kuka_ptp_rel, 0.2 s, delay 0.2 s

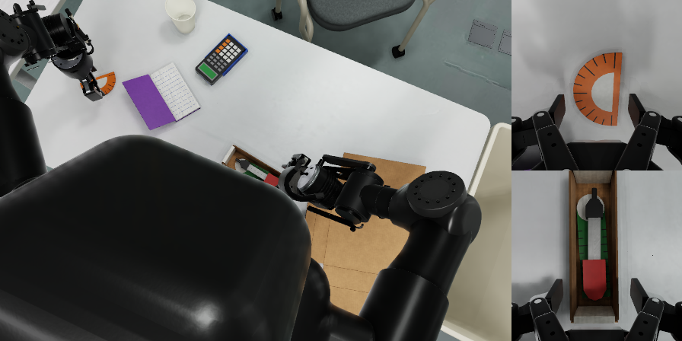R joints 68 -6 -28 82 77 -25 6, 237 -43 48, 3 31 -95, 99 -11 0, 75. L joints -65 42 45 -49 104 -11 -32, 269 498 29, 0 0 -100, 69 72 0, 71. Camera 89 -55 1047, 15 7 -99, 44 -90 0

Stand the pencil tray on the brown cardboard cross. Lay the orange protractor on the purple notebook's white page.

R: PTP_REL {A1 -0.63, A2 0.68, A3 -0.22, A4 -1.27, A5 -0.31, A6 0.40, A7 -0.29}
R: GRIP(76.3)
L: PTP_REL {A1 1.23, A2 -0.93, A3 -0.24, A4 1.82, A5 -0.30, A6 0.51, A7 -0.40}
L: GRIP(72.1)
